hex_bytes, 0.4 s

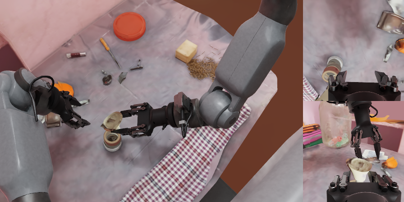R -106 835 344, -91 41 2, 2 0 100, 44. L -207 865 390, 35 92 19, -47 0 88, 72. Camera 968, 0 89 45, 100 0 0

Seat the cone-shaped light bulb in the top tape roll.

8177B88737F68AD80BFFF8038037FC800800800315
